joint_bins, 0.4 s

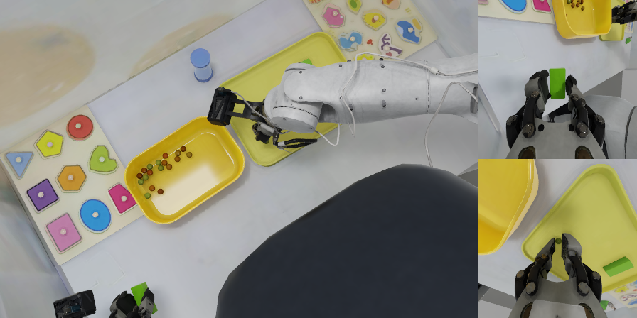R joints -28 -42 4 -100 -26 15 58, 390 -156 24, 20 18 -96, 67 -74 0, 11. L joints 85 3 -28 -132 -3 3 10, 217 223 104, 46 -55 -70, -19 -83 52, 30. Camera 191 24 1025, 16 -10 -98, -55 -84 0

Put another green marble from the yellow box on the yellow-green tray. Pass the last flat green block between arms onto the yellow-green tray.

127 129 128 127 127 129 126 55 120 101 120 137 108 108 107 38
